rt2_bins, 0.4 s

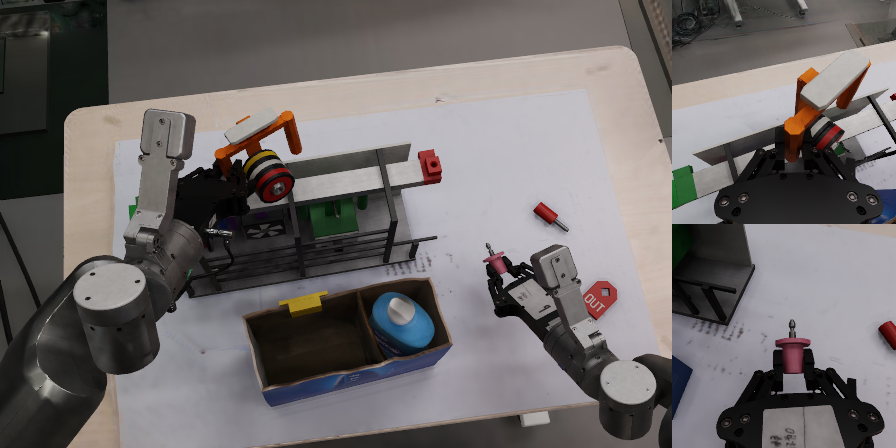R 439 -284 70, 82 29 -49, 34 -94 0, 17. L 532 63 296, 78 -34 -53, -32 -94 14, 14. Camera 175 -16 1030, 35 -5 -93, -13 -99 0

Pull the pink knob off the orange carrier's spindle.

0 121 117 112 129 128 130 255 128 128 128 128 128 128 255
